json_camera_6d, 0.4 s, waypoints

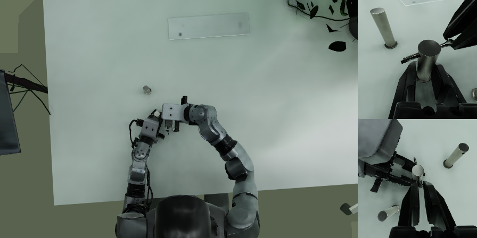R -45 -19 1046, -72 -3 69, 9 -99 5, 7. L -72 -20 1095, 32 -82 47, 94 35 -2, 19. Camera 1113, 0 -5 -100
{"right": {"position": [-0.045, -0.019, 1.046], "rotation": [-0.688, -0.102, -0.719, 0.091, -0.994, 0.053], "gripper": 0.007}, "left": {"position": [-0.072, -0.020, 1.095], "rotation": [0.148, -0.443, -0.884, 0.935, 0.353, -0.020], "gripper": 0.019}}

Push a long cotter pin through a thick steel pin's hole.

{"right": {"position": [-0.048, -0.019, 1.047], "rotation": [-0.690, -0.104, -0.716, 0.089, -0.994, 0.058], "gripper": 0.000}, "left": {"position": [-0.072, -0.020, 1.095], "rotation": [0.149, -0.443, -0.884, 0.935, 0.353, -0.020], "gripper": 0.000}}
